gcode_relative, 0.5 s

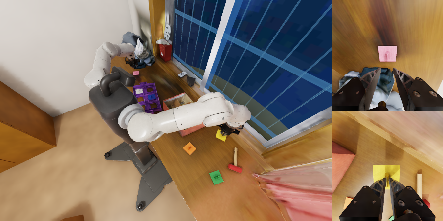R 434 -467 94, 0 0 -100, 29 -96 0, 8. L 483 638 95, 20 32 -93, -85 53 0, 32. Camera -110 -435 913, 41 40 -82, 70 -71 0

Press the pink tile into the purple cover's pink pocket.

T1 G91 G1 X0.0 Y0.0 Z0.0 A0.0 B0.0 C0.0 S0.0
T2 G91 G1 X-1.1 Y1.3 Z-62.9 A-0.2 B-0.2 C0.0 S31.0
